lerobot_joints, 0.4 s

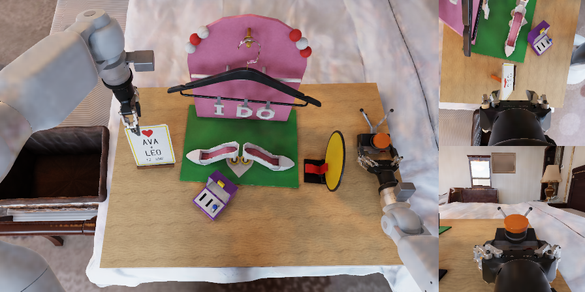R joints -25 34 -39 67 72 23 4, 678 -413 104, 97 12 -22, 12 -99 0, 96. L joints -70 -60 126 -67 -58 22 77, 537 324 325, -13 -4 -99, -96 -25 14, 66. Camera 167 26 1077, 40 8 -91, 14 -99 -2
{"right_j1.pos": -25.4, "right_j2.pos": 33.8, "right_j3.pos": -38.6, "right_j4.pos": 67.1, "right_j5.pos": 72.1, "right_j6.pos": 23.1, "right_j7.pos": 3.7, "right_grip.pos": 95, "left_j1.pos": -69.8, "left_j2.pos": -60.1, "left_j3.pos": 125.7, "left_j4.pos": -66.9, "left_j5.pos": -58.0, "left_j6.pos": 21.9, "left_j7.pos": 77.4, "left_grip.pos": 65}

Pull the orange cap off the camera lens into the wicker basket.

{"right_j1.pos": -25.1, "right_j2.pos": 32.7, "right_j3.pos": -38.3, "right_j4.pos": 68.7, "right_j5.pos": 72.3, "right_j6.pos": 22.2, "right_j7.pos": 4.2, "right_grip.pos": 82, "left_j1.pos": -70.7, "left_j2.pos": -60.2, "left_j3.pos": 125.4, "left_j4.pos": -67.5, "left_j5.pos": -58.3, "left_j6.pos": 22.0, "left_j7.pos": 77.9, "left_grip.pos": 65}
